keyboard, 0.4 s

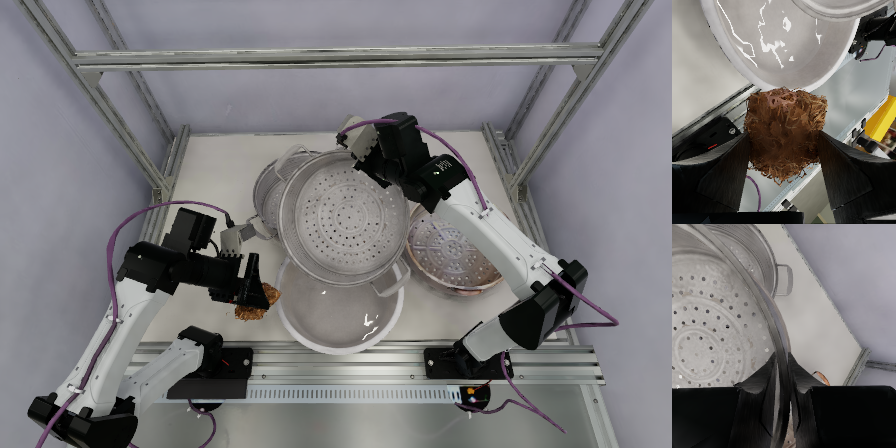R 70 633 529, -39 56 73, 60 -46 66, 9. L -183 736 257, 63 77 12, 76 -57 -31, 64. Camera 953, -2 86 51, 100 2 0

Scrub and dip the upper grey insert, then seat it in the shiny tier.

R> d1 r29 s26 i9 q11 l3 x9 L> a5 r3 w5 k4 q3 l2 x40
